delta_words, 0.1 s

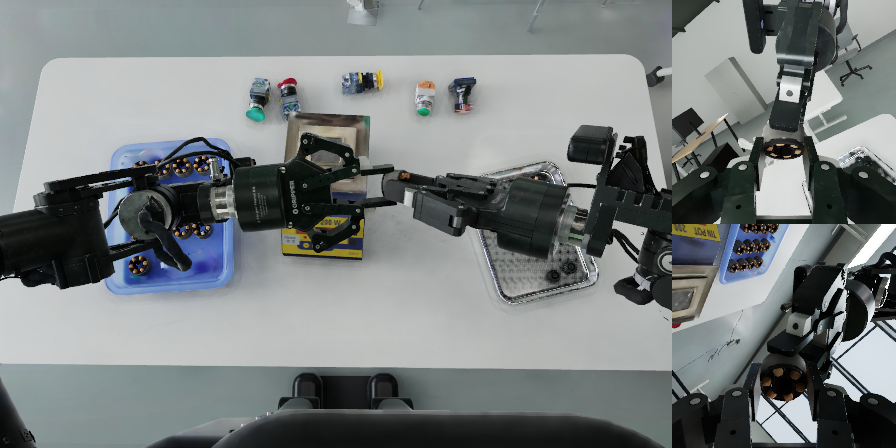R 62 519 194, -86 35 37, -50 -71 -49, 36. L 42 528 199, 99 0 10, 9 53 -84, 33. Camera 859, -2 96 28, 100 3 0

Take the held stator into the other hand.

R right 10 up 7 near 1 tipnear 2 ccw 3 tipright 2 open 10 L up 1 away 1 tipaway 0 close 11
